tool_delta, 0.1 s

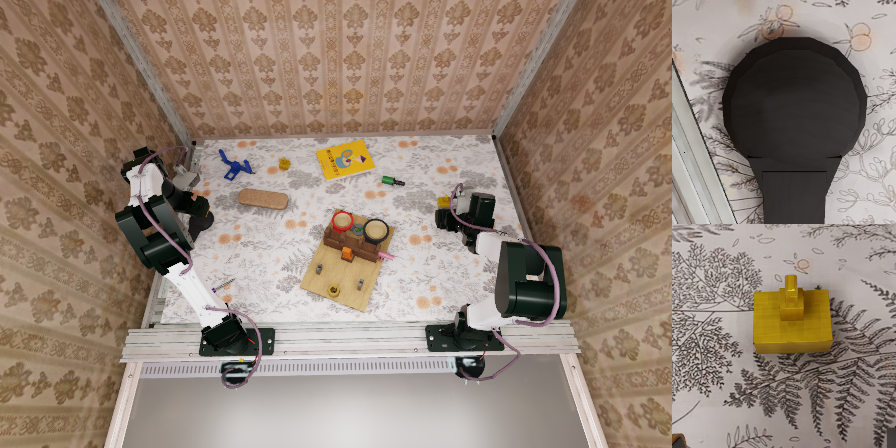R 341 897 537, -5 67 74, 100 1 6, 68. L -478 864 544, 5 99 16, 97 -1 -24, 92. Camera 958, -2 87 49, 100 3 0

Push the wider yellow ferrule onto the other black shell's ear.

R509502497499504500501 L502499497501501501501
